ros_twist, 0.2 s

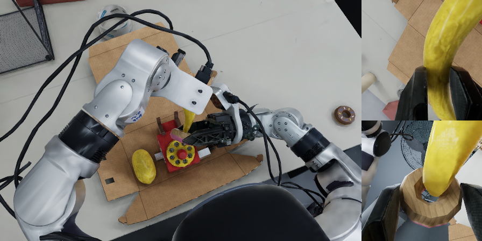R 247 -19 160, 9 96 27, 59 17 -79, 49. L 347 -29 190, 30 -28 -91, -54 74 -41, 16. Camera 94 45 674, 34 -13 -93, -36 -93 0

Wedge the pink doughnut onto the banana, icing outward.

right_twist: {linear: {x: 0.040, y: -0.039, z: 0.023}, angular: {x: 0.00, y: 0.00, z: 0.00}}
right_gripper: {position: 0.007}
left_twist: {linear: {x: 0.000, y: 0.000, z: 0.000}, angular: {x: 0.00, y: 0.00, z: 0.00}}
left_gripper: {position: 0.000}
